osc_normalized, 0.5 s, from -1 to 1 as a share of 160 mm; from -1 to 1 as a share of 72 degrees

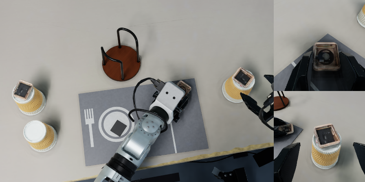R 320 -275 113, 77 45 -45, 50 -87 -1, 71. L 357 -112 20, 65 -62 -45, -69 -72 0, 38. Camera 73 32 938, 31 -3 -95, -11 -99 0

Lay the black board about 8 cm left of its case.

[0.000, 0.000, 0.000, 0.000, 0.000, 0.000, -0.72, 0.000, -0.002, -0.003, 0.000, 0.002, 0.000, -0.25]
